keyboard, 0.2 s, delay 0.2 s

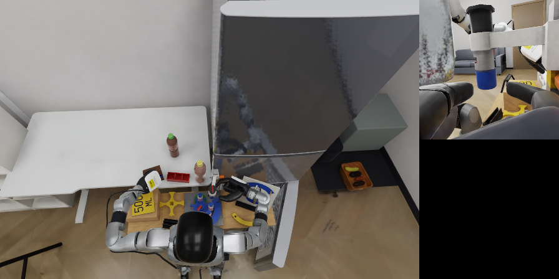R 68 1120 383, -92 -10 -38, -39 8 92, 42, tips -19 94 191, -20 150 198, -18 100 111, -38 101 107, -57 105 101. L -305 1197 474, -27 87 41, 83 0 56, 48, tips 10 91 194, 11 154 198, 12 102 112, 31 108 109, 50 113 101. Camera 1278, 2 85 53, 100 -2 0

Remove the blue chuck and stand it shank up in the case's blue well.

R> z9 L> a5 r5 w16
